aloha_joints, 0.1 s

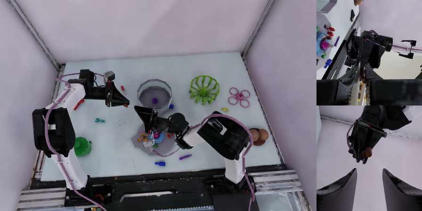R joints 46 112 40 80 -29 -104, 305 78 192, 26 96 10, -32 -1 95, 36. L joints -3 115 85 -49 76 -14, 355 125 191, 1 -97 -22, 3 -22 97, 5. Camera -91 5 923, 49 -2 -87, -7 -100 -1
[-0.046, 2.003, 1.483, -0.850, 1.325, -0.241, 0.06, 0.809, 1.960, 0.691, 1.391, -0.506, -1.821, 0.43]

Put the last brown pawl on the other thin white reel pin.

[-0.046, 1.988, 1.462, -0.826, 1.335, -0.263, 0.00, 0.809, 1.960, 0.691, 1.391, -0.506, -1.821, 0.43]
